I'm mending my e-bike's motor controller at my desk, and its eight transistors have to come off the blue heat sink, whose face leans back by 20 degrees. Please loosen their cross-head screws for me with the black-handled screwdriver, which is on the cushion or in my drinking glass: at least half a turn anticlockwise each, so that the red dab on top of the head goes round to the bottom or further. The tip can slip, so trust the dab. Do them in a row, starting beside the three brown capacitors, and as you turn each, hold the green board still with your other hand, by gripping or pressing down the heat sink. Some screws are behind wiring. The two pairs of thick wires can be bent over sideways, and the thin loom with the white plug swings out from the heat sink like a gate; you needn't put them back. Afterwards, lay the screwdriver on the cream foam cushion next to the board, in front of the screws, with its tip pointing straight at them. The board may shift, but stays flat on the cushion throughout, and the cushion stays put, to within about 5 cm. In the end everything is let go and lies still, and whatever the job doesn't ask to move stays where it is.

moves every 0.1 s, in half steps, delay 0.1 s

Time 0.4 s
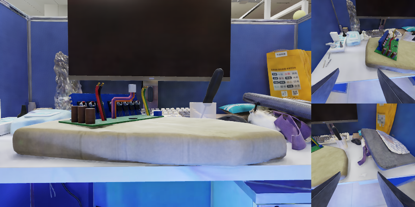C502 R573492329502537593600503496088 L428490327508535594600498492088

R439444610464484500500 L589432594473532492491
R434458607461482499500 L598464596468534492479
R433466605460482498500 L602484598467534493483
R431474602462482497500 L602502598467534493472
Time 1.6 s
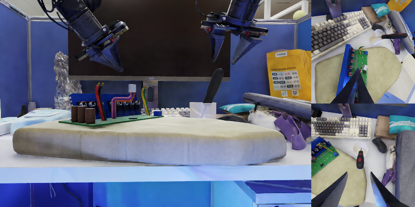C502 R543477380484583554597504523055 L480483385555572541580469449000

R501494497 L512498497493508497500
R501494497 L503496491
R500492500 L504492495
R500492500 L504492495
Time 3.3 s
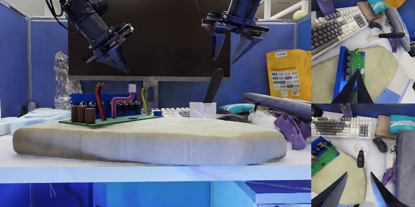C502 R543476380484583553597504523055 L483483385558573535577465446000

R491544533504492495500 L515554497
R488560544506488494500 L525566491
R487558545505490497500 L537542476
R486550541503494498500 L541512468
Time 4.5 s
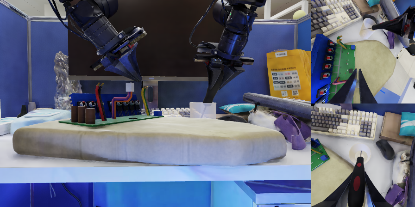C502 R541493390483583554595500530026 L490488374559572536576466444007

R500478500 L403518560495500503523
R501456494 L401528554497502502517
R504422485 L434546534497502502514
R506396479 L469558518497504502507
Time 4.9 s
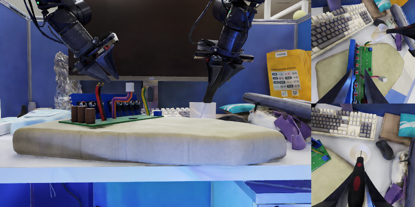C502 R541490390483583553595500530026 L472490386558573537577466447031

R508380476 L503556505
R508380473 L512550499
R491412443496508519490 L510532501499500498464
R473446417497518538490 L508516502499500498464
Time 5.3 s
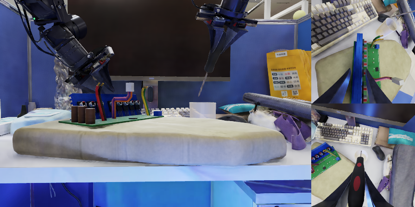C502 R541467386482581556596501529026 L470498387558574535577466446029

R453480397496524558490 L506510501499500498478
R437484398502528571490 L503510501499500498485
R433490403500528575490 L501520497499500498485
R432496406495528575490 L498530494500500500485
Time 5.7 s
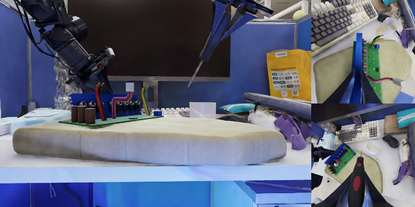C502 R532465363462572558591539512026 L470498387559573536576465445016

R433502407490524574490 L496536491
R435504406487520574490 L494544487
R433512410484516573490 L494544487494500506490
R428518411481514573490 L494542487491500508490
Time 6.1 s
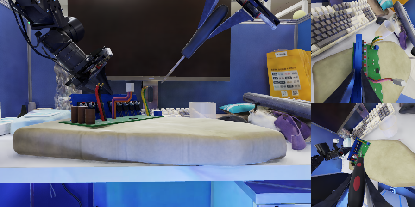C502 R520470343442556559567574495026 L470498387561569539575464445016

R420532431480510567490 L494542487491500508490
R416542453479506562490 L494542487489500509490
R433534480485506546490 L494542487489500509490
R451520492491506533490 L494542487489500509490
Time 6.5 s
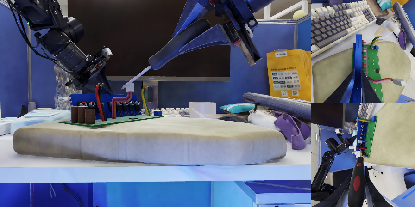C502 R507479331428543554540590482026 L470498387561569539575464445016

R473498503499504520490 L494542487489500509490
R490492507502502511490 L494542487489500509490
R499490506 L494542487489500509490
R499492503 L494542487489500509490
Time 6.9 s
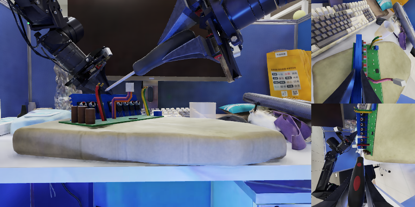C502 R502481331424537554530593479026 L470498387561569539575464445016

R498494501 L494542487489500509490
R498494501 L494542487489500509490
R498494501 L494542487489500509490
L494542487489500509490
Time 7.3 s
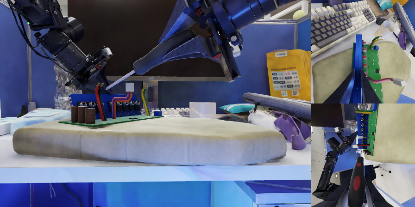C502 R502481331424536554530593479026 L470498387561569539575464445016

L494542487489500509490
L494542487489500509490
L494542487489500509490
R483508511475510519490 L494542487489500509490
R467516522452522539490 L494542487489500509490
R453524531438528551490 L494542487489500509490
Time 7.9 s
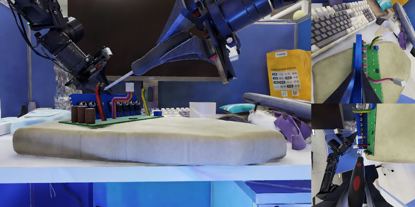C502 R501482332424536554522593469026 L470498387561569539575464445016

R449522539436530555490 L494542487489500509490
R458516538436530555490 L494542487489500509490
R467512534434530556490 L494542487489500509490
R479504523460520537490 L494542487491500508490
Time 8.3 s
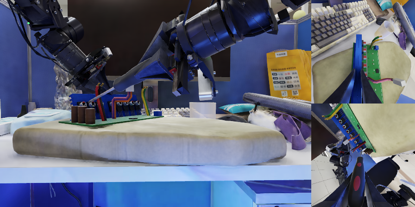C502 R492488338422533554486573434026 L470498387561569539575464445016

R488500515482510517490 L494542487489500509490
R494496509496504505490 L494542487491500511490
R498496504 L494542487491500511490
L494542487491500511490
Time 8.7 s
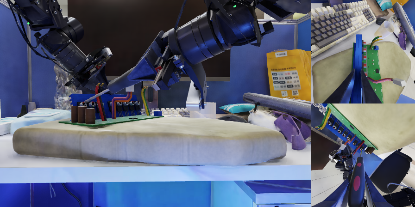C502 R490488340422531554474562426026 L470498387561569539575464445016

L494542487491500511490
L494542487491500511490
L494542487491500511490
L494542487491500511490
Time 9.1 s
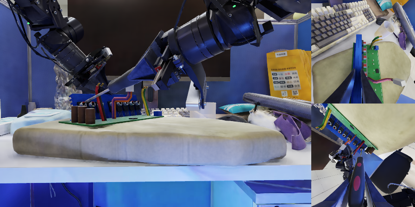C502 R490488340422531555473562426026 L470498387561569539575464445016

L494542487491500511490
L494542487491500511490
R501502502 L494542487491500511490
R501506502 L494542487491500511490
R491508508 L494542487491500511490
R482510517499500498490 L494542487491500511490
R487506513 L494542487491500511490
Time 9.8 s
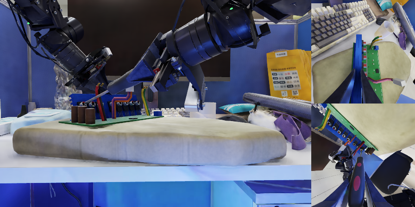C502 R489489341422532555473562426026 L470498387561569539575464445016

R496502505 L494542487491500511490
L494542487489500509490
L494542487489500509490
L494542487489500509490
L493542486489500509490
L494542487489500509490
L494542487489500509490
R499502503539482472490 L493542486489500509490
R499502503575464443490 L494542487489500509490
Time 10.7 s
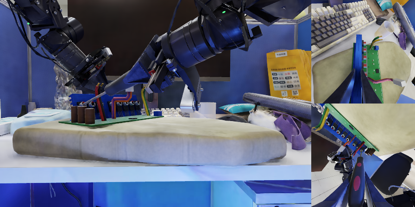C502 R488489342422532554476565427026 L470498387561569539575464444016

R499500503598454427490 L494542484489500509490
R501502502605452423490 L494542484489500509490
R502500503605450420490 L494542484489500509490
R502498503607450419490 L494542484489500509490
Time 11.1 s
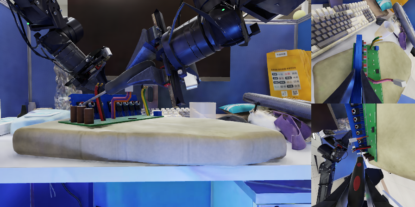C502 R488489343421535551525593474026 L470498387562569539575465444016

R502498503608452421490 L494542484489500509490
R502498503608452421490 L494542484489500509490
R501496504608452421490 L494542484488500511490
R499496503608452421490 L494542484488500511490
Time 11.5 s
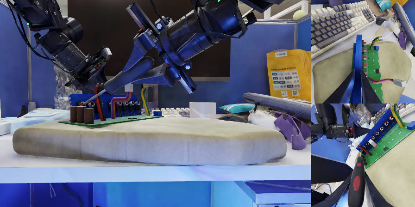C502 R488489343424541550564557552026 L470498387562568539575465444016

R500496500608452421490 L494542484488500511490
R500496500608452421490 L494542484488498511490
R500498500608452421490 L496542483488498511490
R499498498609450422490 L494542484488498511490
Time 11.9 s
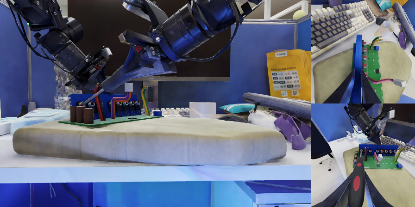C502 R487489343427543553554490583026 L470498387562569539575465444016

R499498498609450422490 L496542483489500509490
R498500497609450422490 L496542483488500511490
R499500496609450422490 L494542484488498511490
R501500497608452423490 L494542484488498511490
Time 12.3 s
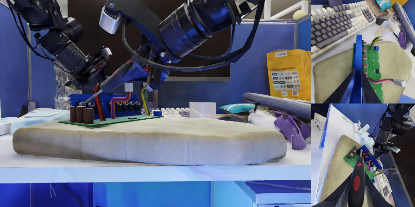C502 R487489343430541558506422563026 L470498387562569539575465444016

R501500497569468452490 L496542483488498511490
R500500500532486479490 L494542484488498511490
R500500500510496493490 L496542483487498509490
L496542483487500509490
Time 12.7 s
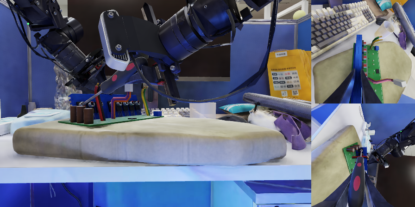C502 R487489342430538560474408529026 L470498387562569539575465444016

L494542484488498511490
L496542483488498511490
L494542484488498511490
L496542483488498511490
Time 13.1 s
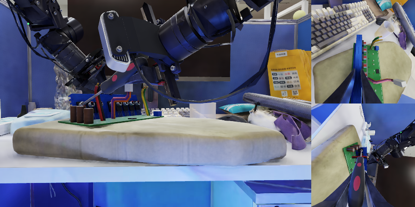C502 R487489343430538560473408527026 L470498387562569539575465444016

R502496496489504509490 L496542483488500508490
R506494494479510516490 L496542483488500508490
R517492486483508514490 L494542484488498511490
R529486478490504507490 L494542484488498511490
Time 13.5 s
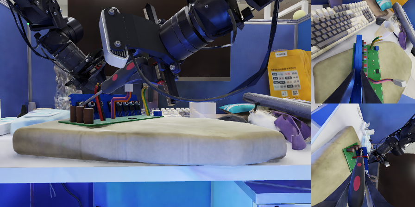C502 R488489342430538560479408533026 L470498387562569539575465444016

R535486477458518531490 L496542483488498511490
R535490477421532555490 L496542483488498511490
R538494477400542569490 L496542483488498511490
R538494477393544574490 L496542483488498511490
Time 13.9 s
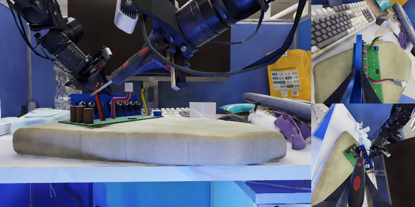C502 R494485339429538560506419559026 L470498387562569539575465444016

R536502500391544575490 L496542483487498509490
R531508520391542575490 L496542483487498509490
R529508533391542575490 L494542484488498511490
R525506534394542576490 L494542484488498511490
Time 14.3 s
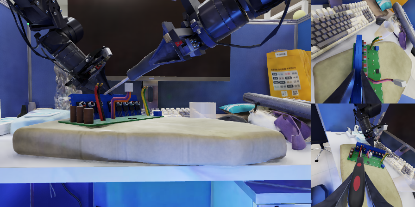C502 R501484343427541555557492582026 L470498387562569539575465444016

R502510525392542577490 L494542484488498511490
R481514518392542577490 L496542483488500511490
R468514514395542577490 L496542483488498511490
R469510518396544579490 L496542483488498511490
